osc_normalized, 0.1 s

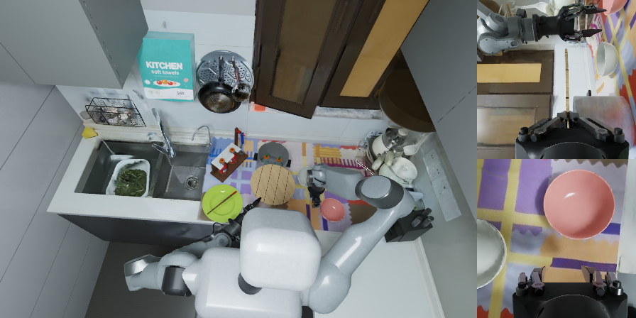R 454 -331 93, 2 -14 -99, -99 -14 0, 60. L 403 -44 195, 80 -59 -1, -1 0 -100, 5. Camera -89 42 1349, 52 3 -85, 9 -100 2

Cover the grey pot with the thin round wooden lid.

[0.000, 0.000, 0.000, 0.000, 0.000, 0.000, -0.34, 0.085, -0.001, 0.014, 0.005, 0.003, 0.028, 1.00]
